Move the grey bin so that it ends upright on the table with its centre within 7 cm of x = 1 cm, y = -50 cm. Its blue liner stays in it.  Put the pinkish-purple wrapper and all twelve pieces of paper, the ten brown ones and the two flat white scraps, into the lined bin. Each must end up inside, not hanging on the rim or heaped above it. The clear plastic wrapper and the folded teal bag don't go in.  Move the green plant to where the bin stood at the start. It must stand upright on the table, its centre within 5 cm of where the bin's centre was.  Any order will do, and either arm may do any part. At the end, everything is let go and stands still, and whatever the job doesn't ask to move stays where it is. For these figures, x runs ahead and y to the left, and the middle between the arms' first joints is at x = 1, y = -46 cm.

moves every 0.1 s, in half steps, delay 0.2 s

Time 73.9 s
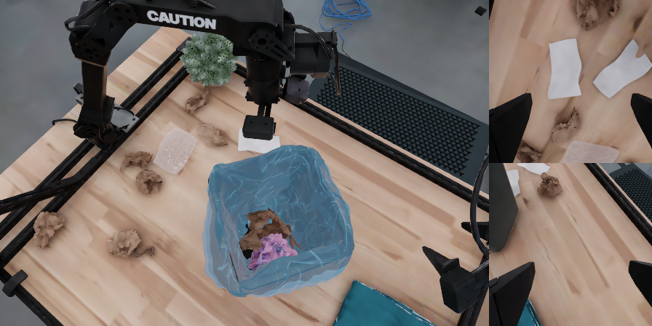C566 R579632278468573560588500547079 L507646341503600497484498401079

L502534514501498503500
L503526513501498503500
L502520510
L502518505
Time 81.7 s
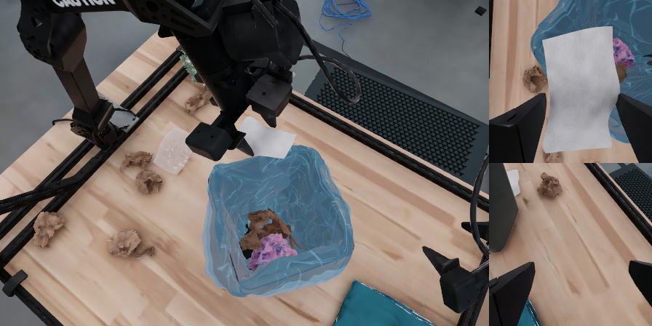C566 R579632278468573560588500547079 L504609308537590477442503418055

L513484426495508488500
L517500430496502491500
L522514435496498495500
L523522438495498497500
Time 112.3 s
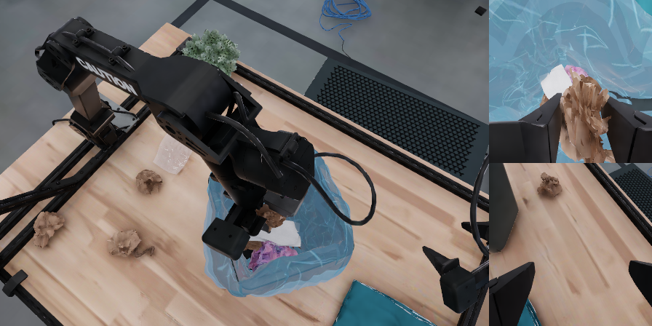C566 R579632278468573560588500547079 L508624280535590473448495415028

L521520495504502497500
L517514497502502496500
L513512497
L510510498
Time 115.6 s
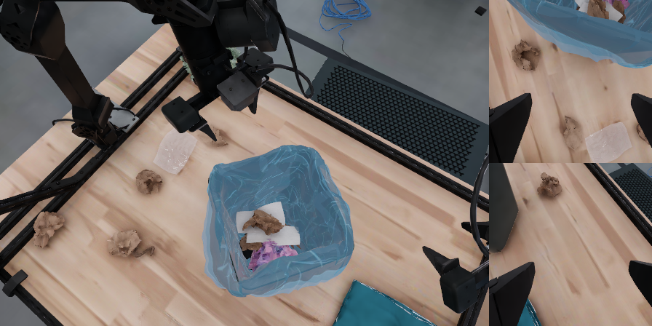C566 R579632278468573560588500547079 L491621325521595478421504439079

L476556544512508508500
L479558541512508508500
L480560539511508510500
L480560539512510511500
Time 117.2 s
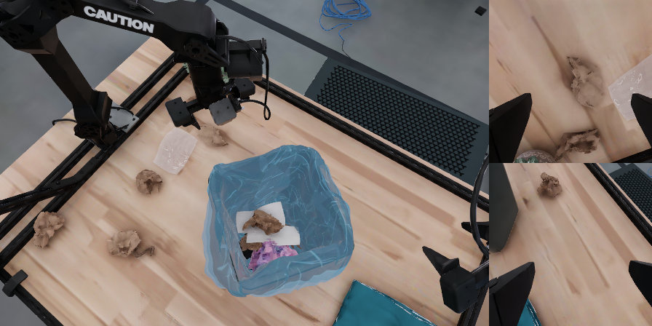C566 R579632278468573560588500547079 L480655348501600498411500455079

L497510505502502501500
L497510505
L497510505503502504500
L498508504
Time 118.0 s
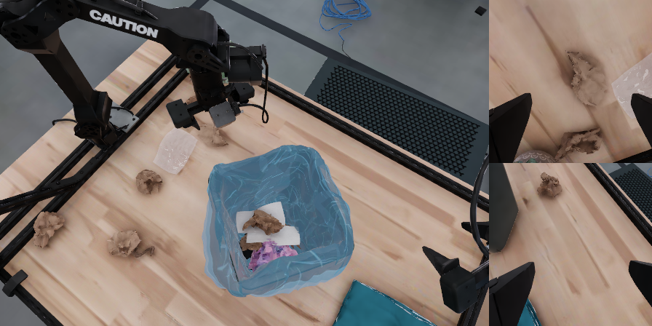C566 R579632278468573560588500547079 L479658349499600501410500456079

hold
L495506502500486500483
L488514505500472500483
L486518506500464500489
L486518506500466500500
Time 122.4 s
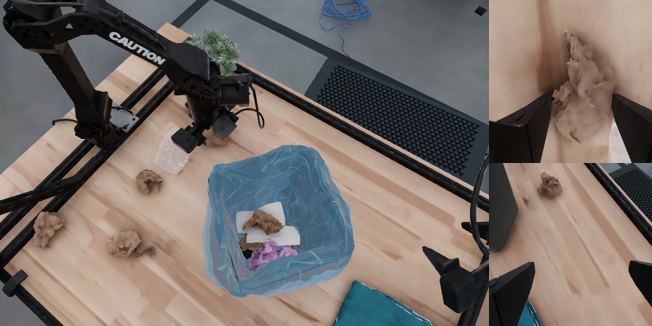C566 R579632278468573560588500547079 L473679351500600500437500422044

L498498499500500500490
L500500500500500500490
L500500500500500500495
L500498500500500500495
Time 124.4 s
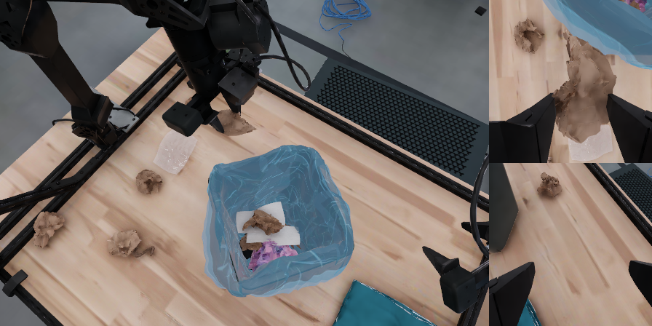C566 R579632278468573560588500547079 L491619322524595480438499421038

L531464444495500493500
L531472439493498492500
L533484436494496490500
L534492434496496491500
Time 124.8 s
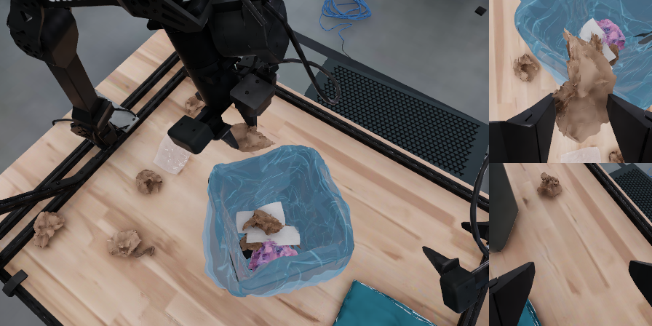C566 R579632278468573560588500547079 L498610308530592475438499421038

L532504438496496494500
L532516438496496494500
L533522440496494494500
L532536447497494496500
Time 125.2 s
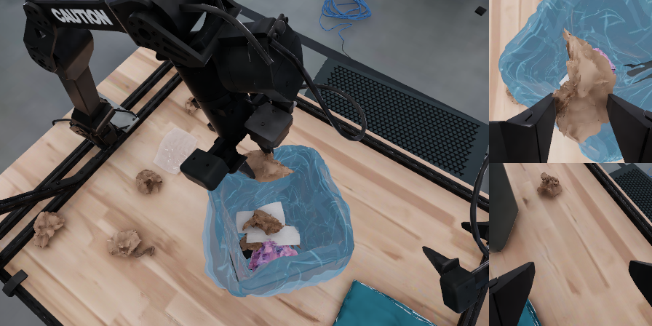C566 R579632278468573560588500547079 L505611295536589473440500420038

L530548455499494497500
L528550463
L517532475
L511526483500498500500
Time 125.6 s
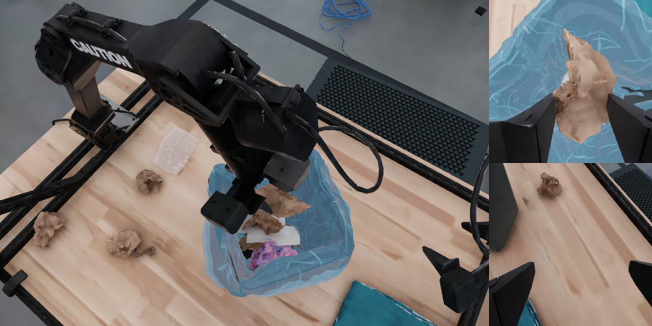C566 R579632278468573560588500547079 L511619285539588474443501418038

L512526486
L512530486
L508524488
L507520490499498502500
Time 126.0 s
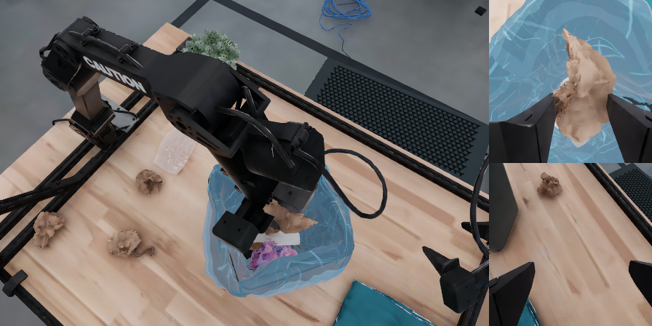C566 R579632278468573560588500547079 L513625282539588474443501418038

L506516492
L505512494
L503510495
L503508495
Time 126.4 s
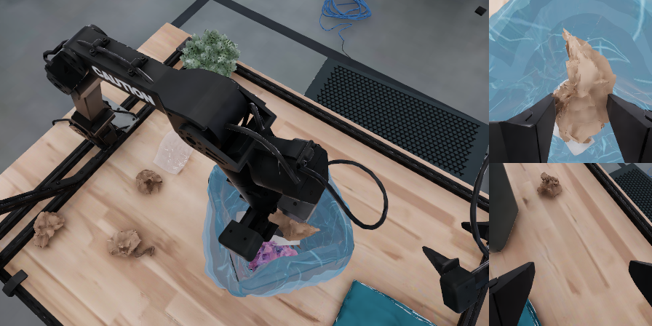C566 R579632278468573560588500547079 L514628281539589474444500417038

L505508496
L504510497
L502508496
L501504498
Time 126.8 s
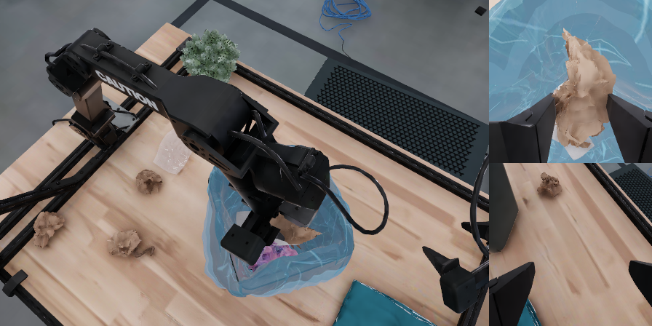C566 R579632278468573560588500547079 L515630280539589474444500417038

hold
hold
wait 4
L500498500501498498540
L499494497501498498540
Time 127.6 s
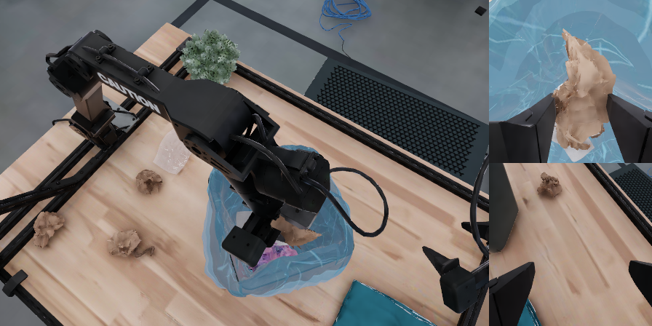C566 R579632278468573560588500547079 L515631279539589474444500417038

L495468518502500496529
L493444537502502496510
L492432561502504492500
L493428575502504487500
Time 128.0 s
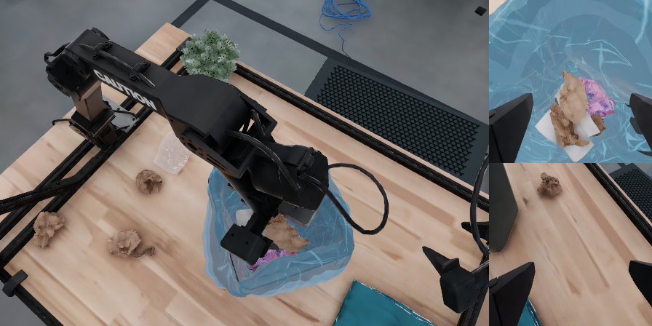C566 R579632278468573560588500547079 L515625283541588476445502416078

L493454580505504496500
L495474576507502504500
L494488569509502509500
L500490570505502507500
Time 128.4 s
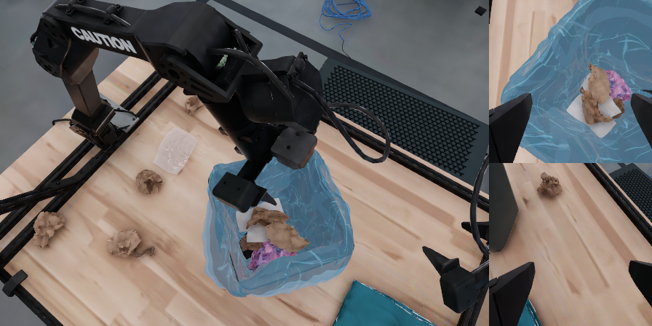C566 R579632278468573560588500547079 L514615296543587476443506418079

L507494571
L509494570
L512502569
L515510568501502498500
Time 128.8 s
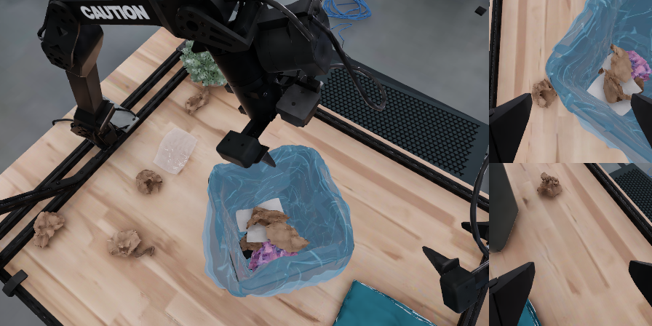C566 R579632278468573560588500547079 L514613311540589479443506418079

L517516567
L516534553504504506500
L516554544504506513500
L515560537503508515500
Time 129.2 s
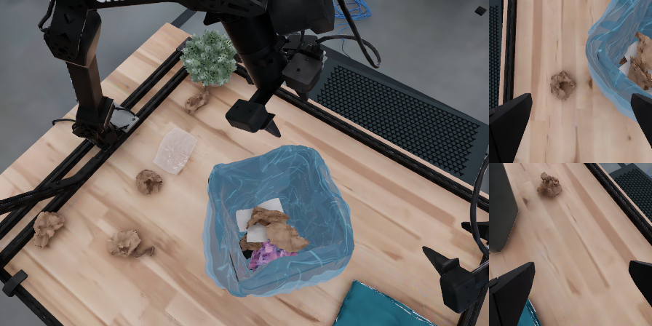C566 R579632278468573560588500547079 L517616324539589479442506419079

L511566526503508517500
L510568516503508520500
L508572511503508520500
L512572508503508513500
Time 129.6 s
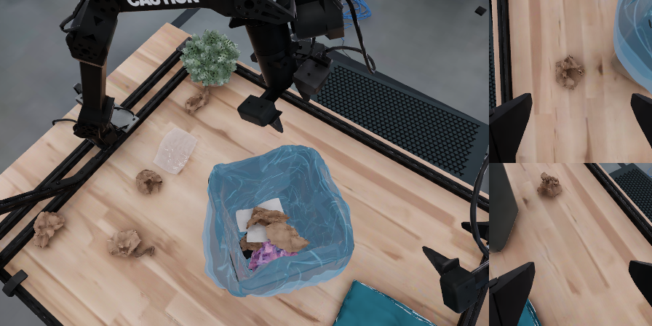C566 R579632278468573560588500547079 L520629331526594479437500423079

L514572507504508506500
L513568502503508504500
L508544502
L508536502503504499500
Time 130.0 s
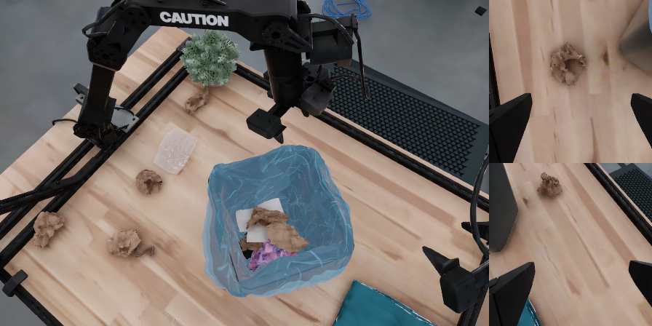C566 R579632278468573560588500547079 L521642332519596480433497426079

L509532500
L509532500
L507528499501502498500
L505522498
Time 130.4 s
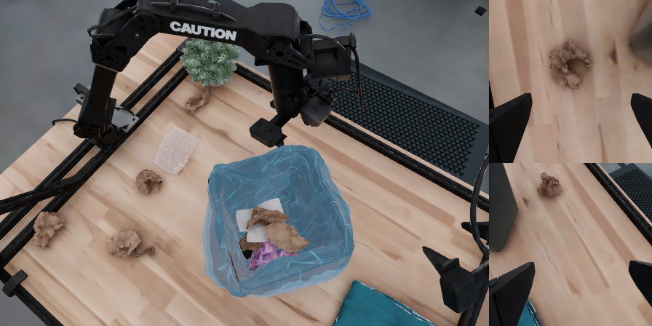C566 R579632278468573560588500547079 L523649333519596480431498427079

L504518500
L504512500503502499500
L503512499
L503512499
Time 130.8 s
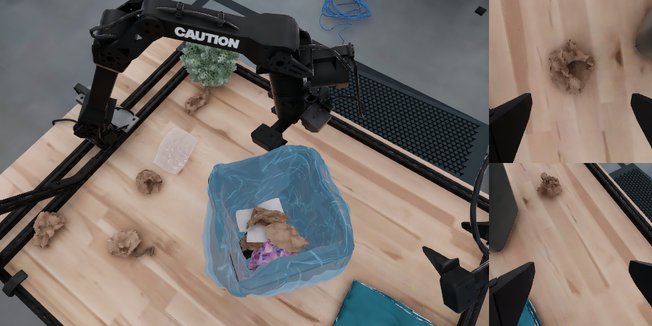C566 R579632278468573560588500547079 L524654332519596481431499428079

L503512499
L503510499
L500510500
L500504500
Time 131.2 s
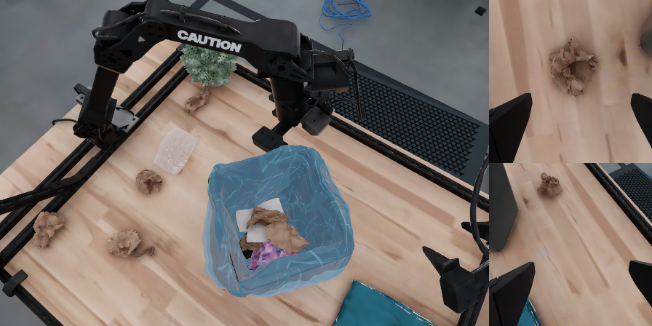C566 R579632278468573560588500547079 L524656333519596481430500428079

hold
hold
hold
hold
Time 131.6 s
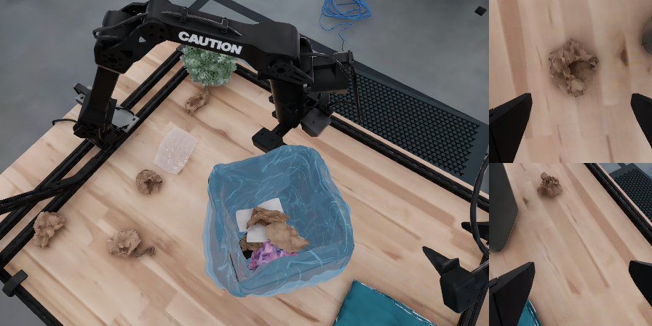C566 R579632278468573560588500547079 L524656332519596481430500428079

L513528496500502500500
L526554489501504498500
L527564487
L518542491
L511534492
L510534494500502500500
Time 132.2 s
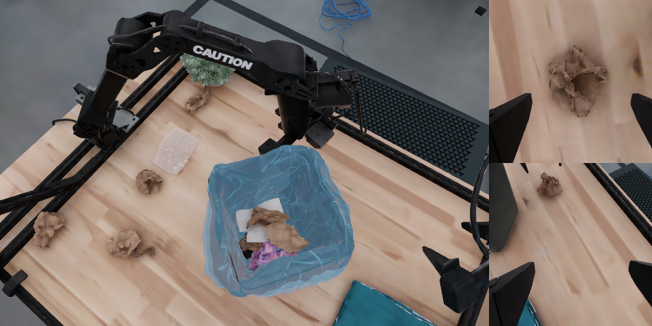C566 R579632278468573560588500547079 L528665331520596481429501430079

L507536495
L505530496
L505522496
L505518496
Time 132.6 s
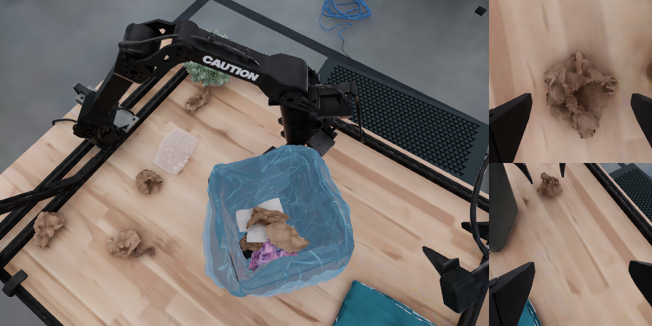C566 R579632278468573560588500547079 L530672329520596481428501430079

L502514496
L502512496
L501512498
L503512499
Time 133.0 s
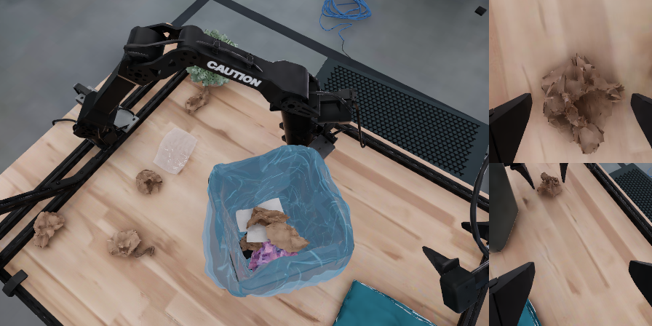C566 R579632278468573560588500547079 L531675329520596481428501431079

L501512498
L501510498
L501506498
hold
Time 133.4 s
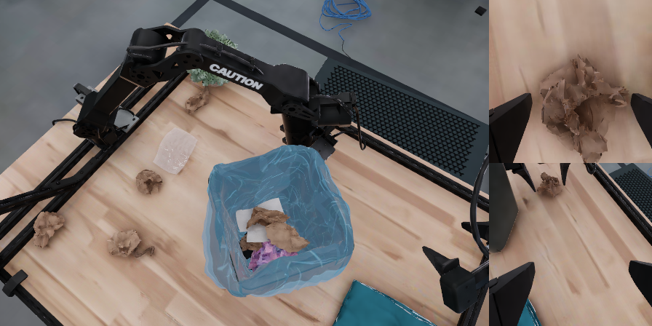C566 R579632278468573560588500547079 L531677328520596481428501431079

hold
hold
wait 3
L499502502500500500460
L500502500500500500460
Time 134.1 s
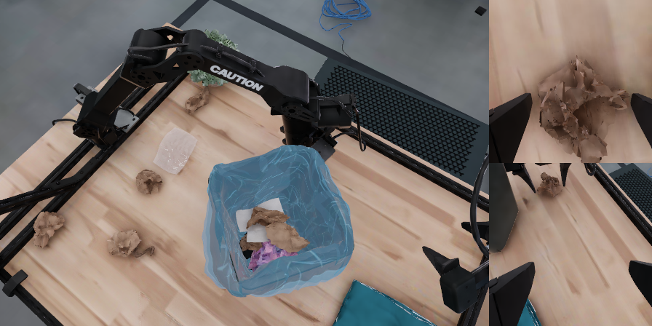C566 R579632278468573560588500547079 L531677328519596481428501431079

L499500502500500500460
L501500498500500500460
L500500500500500500460
L500500500500500500460
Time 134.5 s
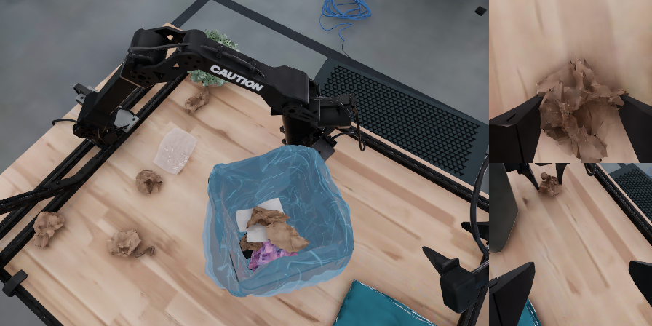C566 R579632278468573560588500547079 L531678328519596481428501431055

hold
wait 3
L495474504497500501508
L491446509494500499500
L489410512492498498500
